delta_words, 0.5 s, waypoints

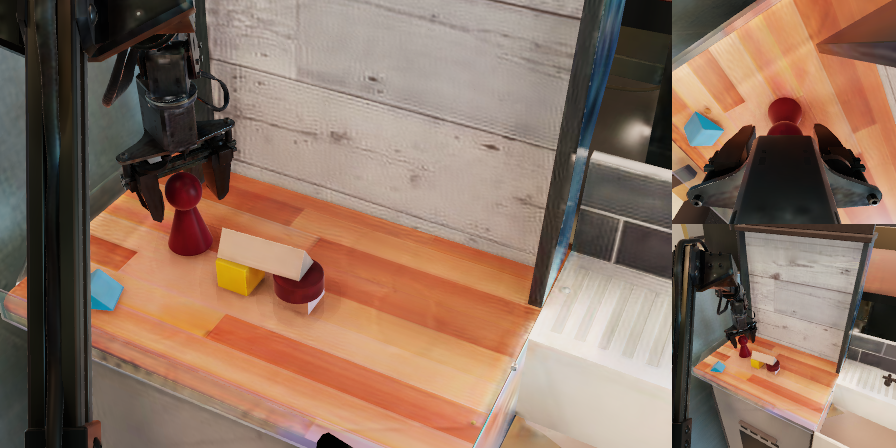R -127 475 630, 0 100 1, 84 0 55, 51. Camera 530, 0 63 78, 100 0 0

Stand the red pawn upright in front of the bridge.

R down 2 tipleft 1 close 33
